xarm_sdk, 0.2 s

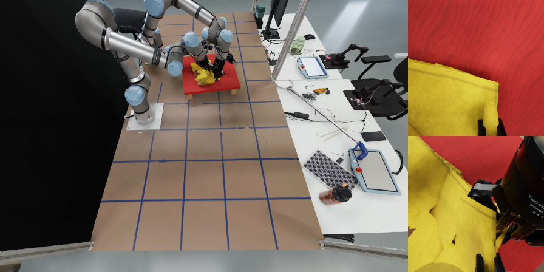R 472 -142 231, 30 37 -88, 86 -50 8, 12. L 529 -122 130, -18 -12 -98, 56 -83 0, 12. Camera 468 -1109 985, -3 50 -87, 100 0 -3
right.set_servo_cartesian([472.2, -141.7, 231.3, 174.9, -27.8, 62.1])
right.set_gripper_position(112)
left.set_servo_cartesian([528.8, -121.8, 129.8, -179.9, 12.2, 34.3])
left.set_gripper_position(114)

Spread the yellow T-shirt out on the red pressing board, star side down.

right.set_servo_cartesian([470.8, -131.4, 264.8, 174.2, -28.0, 64.6])
right.set_gripper_position(0)
left.set_servo_cartesian([526.4, -109.4, 172.0, -179.9, 12.2, 34.7])
left.set_gripper_position(3)
